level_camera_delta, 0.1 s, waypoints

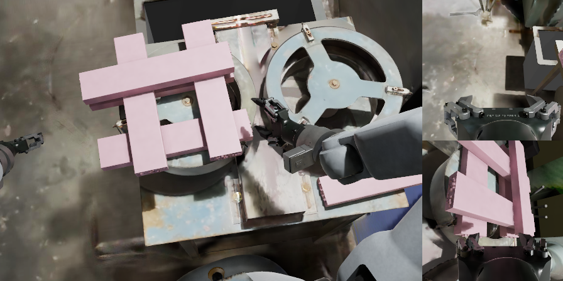R 108 1006 405, -53 62 58, -16 -75 65, 75. L -495 1085 371, -9 82 56, 98 -4 21, 101. Camera 1255, 0 95 32, 100 0 0

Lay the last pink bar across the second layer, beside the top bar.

R564510486492501498501 L500500500500500500501
